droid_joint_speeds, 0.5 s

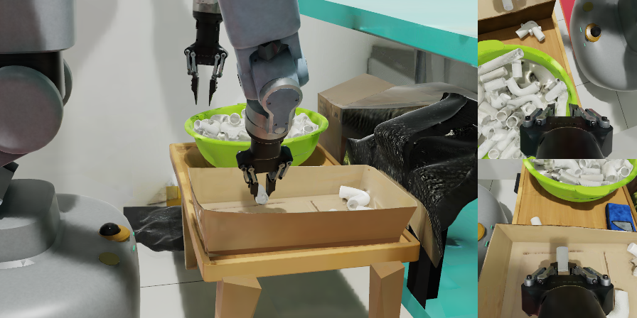R joints 37 55 -124 93 59 7 -11, 403 -128 47, 6 50 -86, 100 0 7, 19. L joints -59 -57 122 -112 -50 25 32, 339 182 148, -9 -5 -99, -96 27 8, 28. Camera 186 -1129 477, 16 93 -33, 98 -17 0

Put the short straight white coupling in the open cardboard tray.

[-0.07, 0.02, 0.01, -0.06, -0.01, 0.03, 0.01, 0.97, 0.01, -0.02, 0.06, 0.01, -0.01, -0.04, -0.06, 0.73]
